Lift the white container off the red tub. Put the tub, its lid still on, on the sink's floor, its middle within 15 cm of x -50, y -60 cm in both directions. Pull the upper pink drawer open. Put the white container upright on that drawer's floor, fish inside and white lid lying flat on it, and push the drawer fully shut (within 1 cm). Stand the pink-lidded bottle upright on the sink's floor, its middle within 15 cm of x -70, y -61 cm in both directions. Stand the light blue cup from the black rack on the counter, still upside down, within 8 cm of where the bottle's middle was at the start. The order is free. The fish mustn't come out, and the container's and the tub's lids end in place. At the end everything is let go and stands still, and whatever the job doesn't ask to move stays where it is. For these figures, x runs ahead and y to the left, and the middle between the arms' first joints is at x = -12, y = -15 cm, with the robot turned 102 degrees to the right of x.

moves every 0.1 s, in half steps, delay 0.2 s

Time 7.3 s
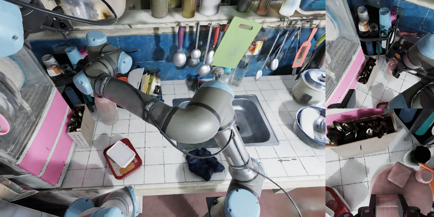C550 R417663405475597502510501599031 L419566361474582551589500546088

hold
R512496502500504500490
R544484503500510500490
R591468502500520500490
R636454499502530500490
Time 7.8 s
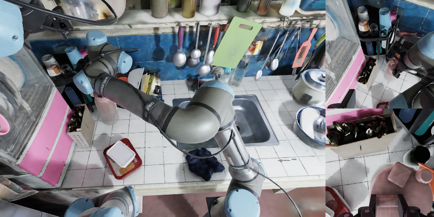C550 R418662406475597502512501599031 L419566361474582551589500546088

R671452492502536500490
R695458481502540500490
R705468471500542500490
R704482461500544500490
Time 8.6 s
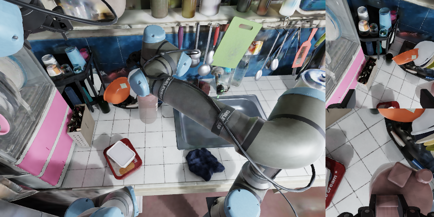C550 R479653397479597513554500584031 L419566361474582551589500546088

R536504489500508500490
R509502497
hold
hold
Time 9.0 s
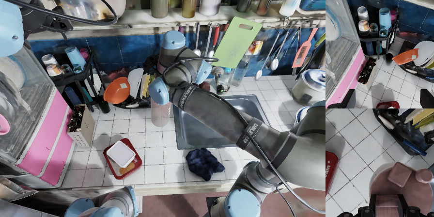C550 R493654393480597516562500578031 L419566361474582551589500546088

hold
R514500504
R548500519500506500490
R599500538500512500490
R653502548500520500490
R697502546500526500490
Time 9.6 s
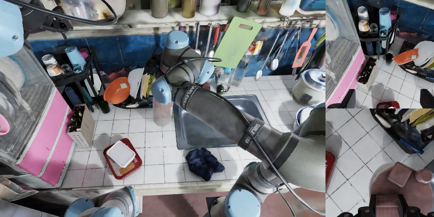C550 R498654395480597516564500577031 L419566361474582551589500546088

R729504537498530500490
R750504522498534500490
R759506499500534500490
R755504474500534500490
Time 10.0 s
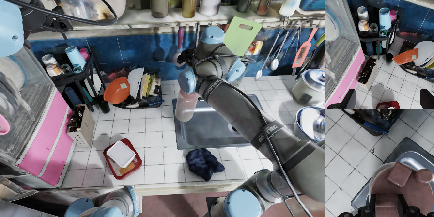C550 R534654403483597519576500565031 L419566361474582551589500546088

R744506451500534500490
R718506434500532500490
R687508428500530500490
R650506430500524500490
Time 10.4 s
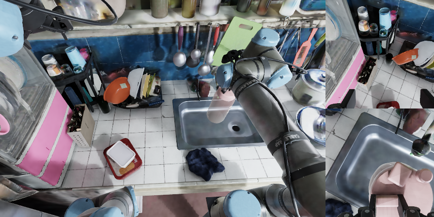C550 R580655398488597522588500547031 L419566361474582551589500546088

R610506440500518500490
R567504460500510500490
R529502480
R507500495
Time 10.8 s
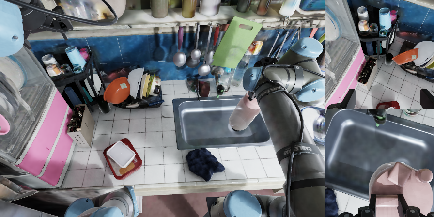C550 R607656386491597524594500534031 L419566361474582551589500546088

hold
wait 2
R504506515
R514526557
R527554611
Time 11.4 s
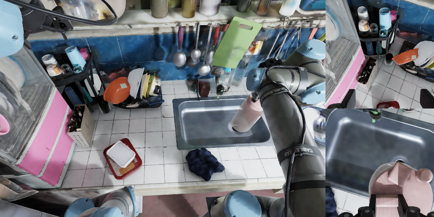C550 R609657385491597524594500533031 L419566361474582551589500546088

R539588656
R548618675
R550642674
R549648653
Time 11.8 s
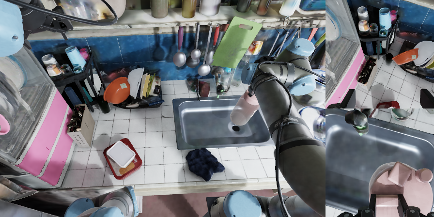C550 R614668406491597524594500533031 L419566361474582551589500546088

R540632620
R527590575
R513542532
R503510509
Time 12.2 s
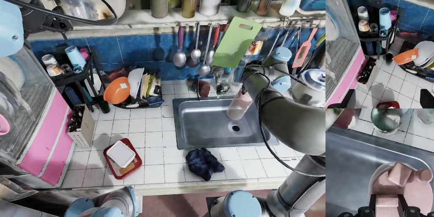C550 R622692432491597524594500533031 L419566361474582551589500546088

hold
hold
hold
R500502502500500500524
R500500500500500500524
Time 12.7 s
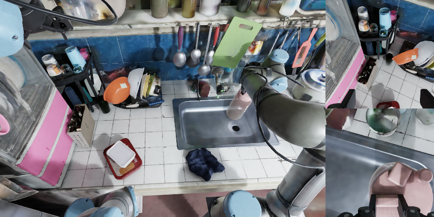C550 R623695434491597524594500533031 L419566361474582551589500546088

R500500500500500500524
R500500500500500500516
R500488500
R500476500
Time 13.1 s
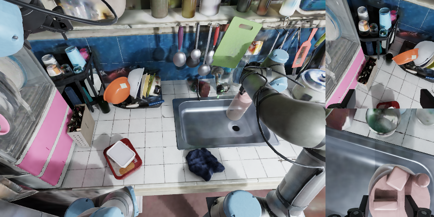C550 R623696434491597524594500533054 L419566361474582551589500546088

R500478498
R500476500
R500474500
R500464500
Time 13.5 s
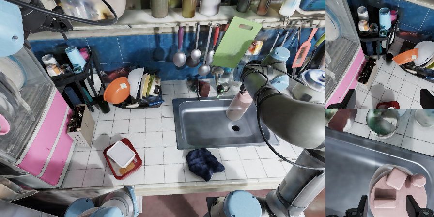C550 R623693434491597524594500533055 L419566361474582551589500546088

R500470498
R500472498
R500472498
R500480500
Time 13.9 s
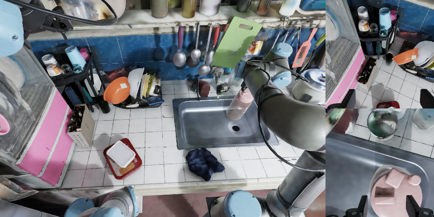C550 R623687434491597524594500533055 L419566361474582551589500546088

R500490500
hold
hold
R486494502
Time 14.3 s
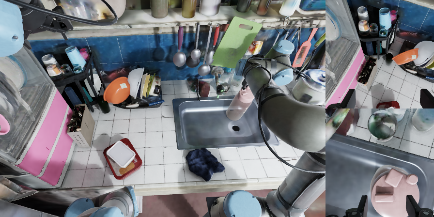C550 R623685434491597524594500533055 L419566361474582551589500546088

R444478512504494501500
R381456522508484501500
R318436527512476502500
R264420518514470502500
R227408501516466504500
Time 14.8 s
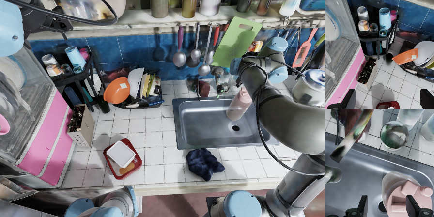C550 R609679437489596526592500538055 L419566361474582551589500546088

R201398472515460506500
R306434472509474505500
R303432450509472507500
R279424422511468510500
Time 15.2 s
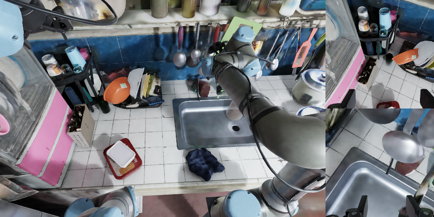C550 R561663437480593532582498557055 L419566361474582551589500546088

R304432429511472510500
R325436414509474509500
R318432391508470511500
R269410343510460516500
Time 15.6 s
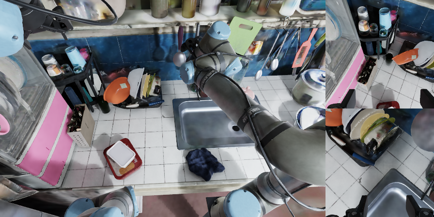C550 R526650425470589533571498570055 L419566361474582551589500546088

R315424346508464515500
R357438363506470513500
R400454389505478509500
R442472430501486506500
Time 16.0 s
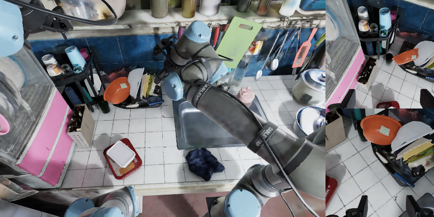C550 R491636400455584530554499584055 L419566361474582551589500546088

R476490470500494502500
R495500493
hold
hold
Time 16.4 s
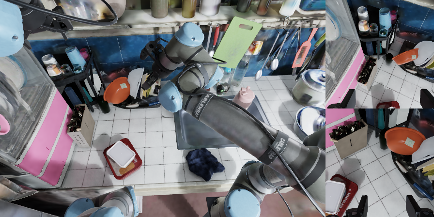C550 R480631388449582526547500588055 L419566361474582551589500546088

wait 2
R489500504
R461494516499496504500
R418488536501490508500
R372486553502482510500
